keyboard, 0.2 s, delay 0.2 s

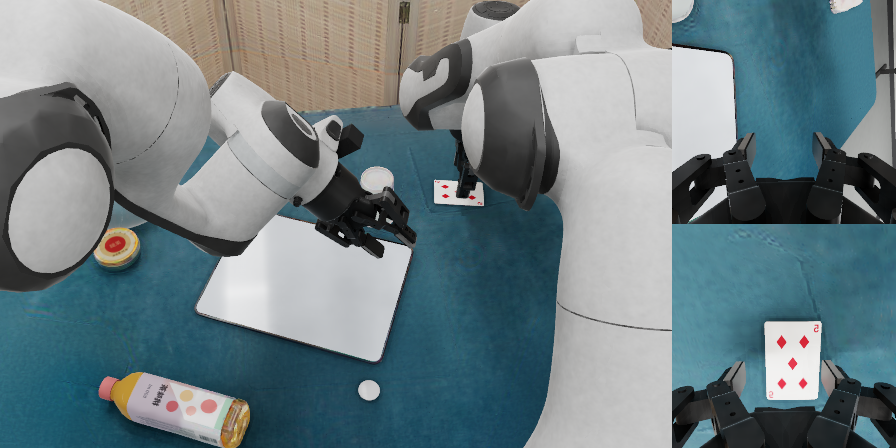R 218 839 795, 0 100 0, -7 0 -100, 68. L 77 742 575, 68 72 -11, 69 -69 -21, 52. Camera 875, 0 77 63, 100 0 0

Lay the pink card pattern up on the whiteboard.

L> d5 f6 k1 q1 x7
